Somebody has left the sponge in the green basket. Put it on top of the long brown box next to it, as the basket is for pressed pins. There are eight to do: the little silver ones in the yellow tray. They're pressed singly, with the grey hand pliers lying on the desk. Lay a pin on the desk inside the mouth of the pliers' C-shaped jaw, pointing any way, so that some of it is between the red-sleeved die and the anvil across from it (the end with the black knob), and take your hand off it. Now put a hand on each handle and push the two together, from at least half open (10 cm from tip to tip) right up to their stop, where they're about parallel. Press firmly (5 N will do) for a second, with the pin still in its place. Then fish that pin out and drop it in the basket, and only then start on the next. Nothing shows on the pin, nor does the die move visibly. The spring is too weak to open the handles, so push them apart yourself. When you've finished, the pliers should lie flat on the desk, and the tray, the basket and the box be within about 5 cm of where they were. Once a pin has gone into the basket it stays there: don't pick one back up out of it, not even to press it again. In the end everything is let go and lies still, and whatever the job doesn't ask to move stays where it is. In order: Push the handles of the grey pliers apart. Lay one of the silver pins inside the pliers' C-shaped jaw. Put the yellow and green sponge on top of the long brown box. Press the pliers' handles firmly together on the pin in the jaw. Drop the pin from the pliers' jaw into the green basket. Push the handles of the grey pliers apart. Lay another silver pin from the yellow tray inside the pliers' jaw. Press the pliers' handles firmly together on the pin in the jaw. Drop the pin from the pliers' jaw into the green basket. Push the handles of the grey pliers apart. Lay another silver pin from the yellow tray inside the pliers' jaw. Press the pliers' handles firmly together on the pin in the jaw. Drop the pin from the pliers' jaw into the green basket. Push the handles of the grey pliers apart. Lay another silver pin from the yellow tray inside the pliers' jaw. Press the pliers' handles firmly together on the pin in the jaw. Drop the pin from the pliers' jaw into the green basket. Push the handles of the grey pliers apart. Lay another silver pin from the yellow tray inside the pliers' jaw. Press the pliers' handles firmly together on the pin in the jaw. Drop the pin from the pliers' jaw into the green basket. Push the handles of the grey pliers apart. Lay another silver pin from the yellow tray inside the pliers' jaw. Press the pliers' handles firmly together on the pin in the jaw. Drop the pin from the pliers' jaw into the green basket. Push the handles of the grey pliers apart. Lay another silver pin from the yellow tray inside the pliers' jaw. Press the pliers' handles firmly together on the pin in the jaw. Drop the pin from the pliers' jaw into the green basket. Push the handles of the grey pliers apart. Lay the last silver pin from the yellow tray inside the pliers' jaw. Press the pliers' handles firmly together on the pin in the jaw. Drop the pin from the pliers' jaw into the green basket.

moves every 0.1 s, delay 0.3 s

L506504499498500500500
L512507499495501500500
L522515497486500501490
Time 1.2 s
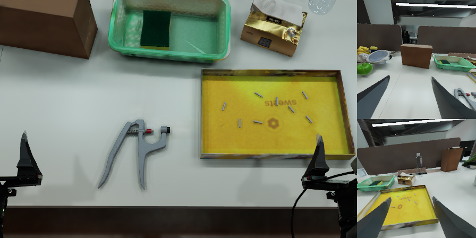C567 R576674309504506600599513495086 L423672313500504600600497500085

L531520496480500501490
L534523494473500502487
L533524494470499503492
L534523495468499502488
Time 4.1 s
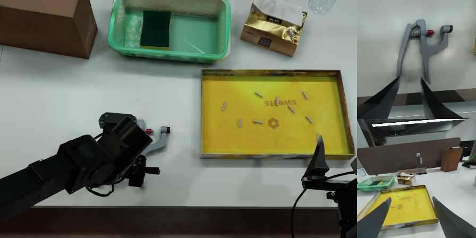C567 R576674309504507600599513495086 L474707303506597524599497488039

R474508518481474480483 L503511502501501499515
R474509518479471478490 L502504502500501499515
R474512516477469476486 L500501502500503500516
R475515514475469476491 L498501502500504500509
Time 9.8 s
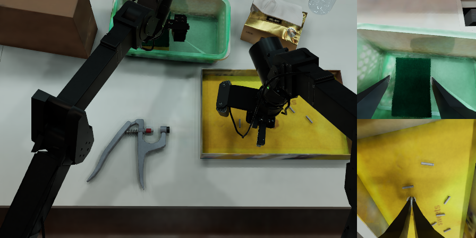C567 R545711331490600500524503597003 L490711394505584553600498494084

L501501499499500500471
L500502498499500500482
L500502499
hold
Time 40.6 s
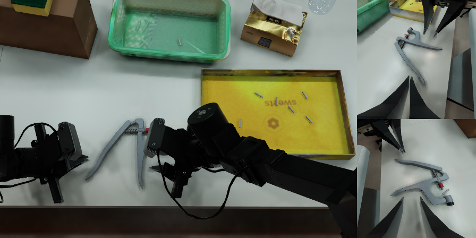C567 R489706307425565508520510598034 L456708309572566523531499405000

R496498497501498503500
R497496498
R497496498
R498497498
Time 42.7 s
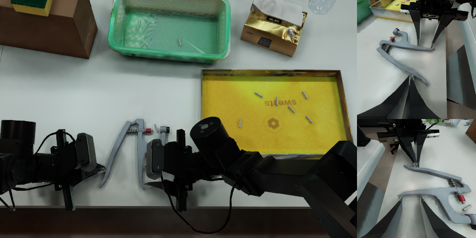C567 R485712302417556500503504600035 L465714305578562512517499401000

R494497498501498502500 L510495494500505495500
R493496496501497503500 L509494495500504495500
R491495494501496503500 L510492494500504494500
R492495494501496503500 L510492494500504494500
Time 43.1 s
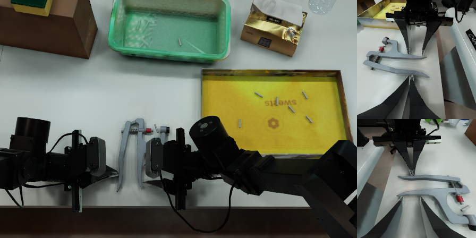C567 R485711302417556501503503600035 L470713303581558505507499400000

R492494494501496503500 L510492495500504494500
R492494494501496503500 L509492495500504494500
R492494494501496503500 L509492494500504494500
R492494494501496503500 L510492494500504494500
R492494494501496503500 L510492495500504494500
R492494494501496503500 L509492495500504494500
R492494494501496503500 L509492494500504494500
R492494494501496503500 L510492494500504494500
R492494494501496503500 L510492494500504494500
R492494494501496503500 L509492495500504494500
R492494494501496503500 L509492494500504494500
R492494494501496503500 L510492494500504494500
R492494494501496503500 L510492495500503494500
R492494494501496503500 L509492495500503494500
R492494494501496503500 L509492495500504494500
R492494494501496503500 L509492494500504494500
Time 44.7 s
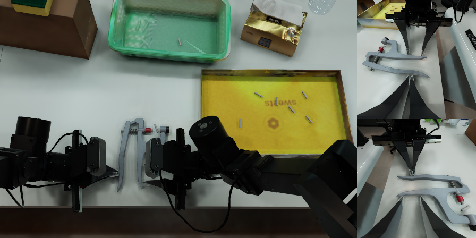C567 R485712303417556501503503600035 L470713303581558504506499400000

R492494494501496503500 L509492494500504494500
R492494494501496503500 L510492495500504494500
R495496496501497502500 L507494496500503496500
R498497498500499501500 L504496498500501497500
R501499499 L501497499500501498500
R504500501500500499500 L498498500500500500500
R507495500500502499500 L493492497
R511491500499503498500 L487487494
R510482501494512493500 L487483489
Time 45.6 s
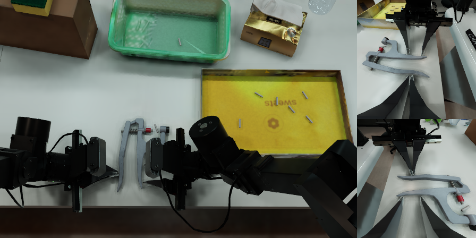C567 R485712303417556501503503600035 L470713303581558504506499400000

R508477502488522487500 L489482485
R505480507483531483492 L494489489
R506487513480536480492 L498496494
R509497519479538478492 L500499498
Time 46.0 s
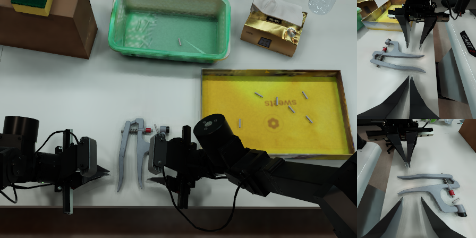C567 R487706303420560507513506599035 L466708301581558505506500400000

R509500521479538478500
R509504522479538478494
R510505521479538478500
R510504522480537478494
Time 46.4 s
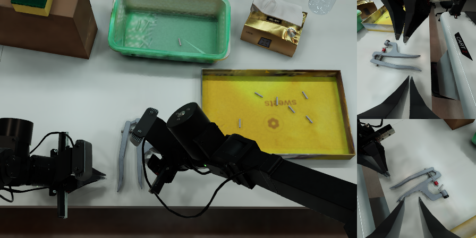C567 R486699310442578521554518582026 L465707299581558504506499400000

R511503523481537478500
R512505524482533480493
R515508524484530481495
R514512517489518487500
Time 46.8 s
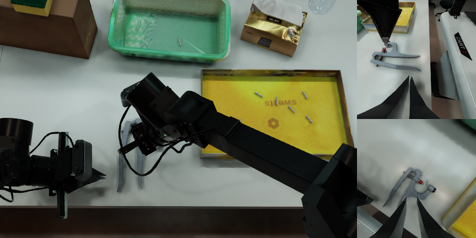C567 R486699320473594520588515545018 L465706299581558504506499400000

R514513511495509492500
R509507503498502496500
R505501501
R504499500
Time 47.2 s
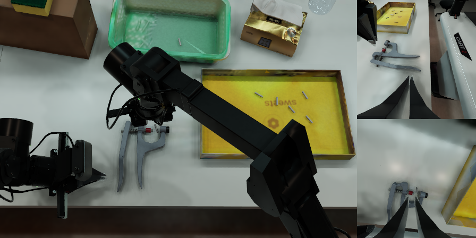C567 R487702330494599510599505516013 L465706299581558504506499400000

R505499500
R505499499
R505499499
R504499500
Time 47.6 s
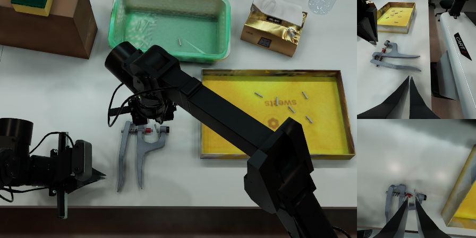C567 R488704331495599509599504514013 L465706299581558504506499400000

R503500500
hold
hold
hold
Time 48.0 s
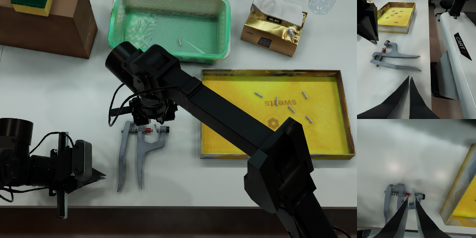C567 R489704330497600509599502514013 L465706299581558504506499400000

R500504501500496500500
R500508502500493500500
R499514504500490501500
R498519504500490501500
R497519503500493501500
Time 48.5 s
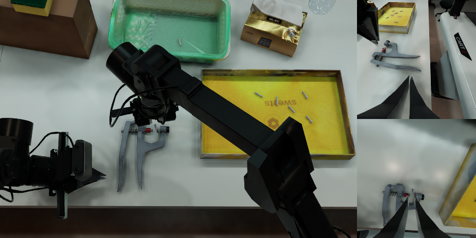C567 R489705330497600509599501516013 L465706299581558504506499400000

R497517501500496501500
R497510501
R497504501
R497501500500500501488
